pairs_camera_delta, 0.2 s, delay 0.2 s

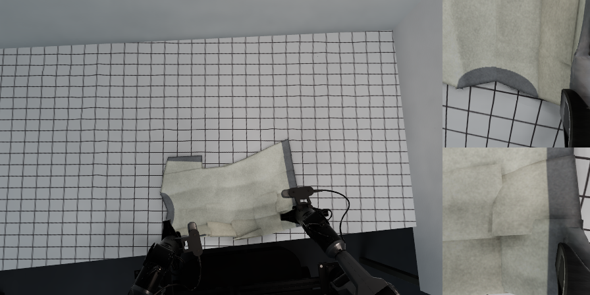R 252 203 1360, -1 -2 100, 100 -9 0, 12. L -136 281 1290, 8 1 100, 21 98 -2, 12. Camera 1461, 0 -14 -99

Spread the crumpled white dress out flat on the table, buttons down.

R: position x=+1 y=+5 z=+8 rotation rx=+1.5 ry=+0.0 rz=+0.0 grip=-12 | L: position x=+0 y=+6 z=+8 rotation rx=-2.2 ry=+0.1 rz=-0.1 grip=-12
